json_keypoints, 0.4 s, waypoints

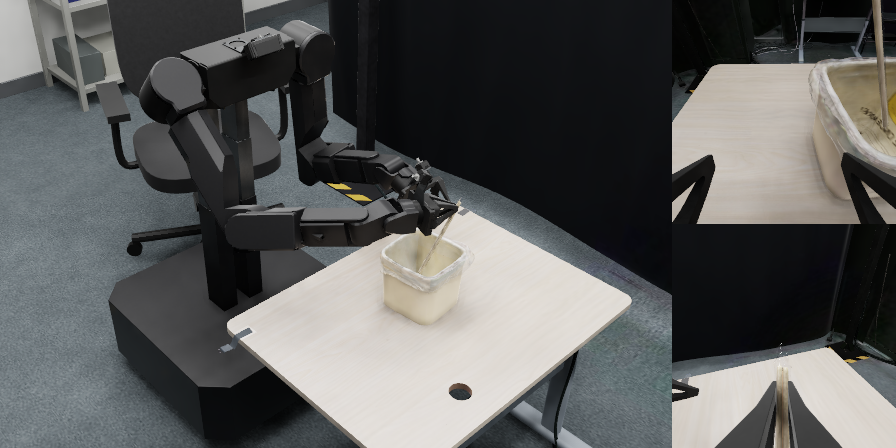R 552 172 254, 33 94 -10, 94 -33 1, 8. L 442 248 148, 93 5 -37, 4 -100 -3, 99. Camera 1507 -1031 1245, -62 55 -56, 66 75 0
{"right": {"points": [512.2, 59.4, 265.9, 538.6, 176.7, 253.4, 565.2, 167.3, 253.8]}, "left": {"points": [330.8, 242.1, 192.7, 444.3, 188.3, 146.0, 439.5, 307.6, 149.6]}}

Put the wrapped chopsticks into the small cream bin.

{"right": {"points": [510.4, 51.9, 228.7, 541.1, 167.4, 214.1, 559.9, 160.7, 214.0]}, "left": {"points": [330.7, 242.1, 192.7, 444.3, 188.3, 146.1, 439.5, 307.6, 149.7]}}
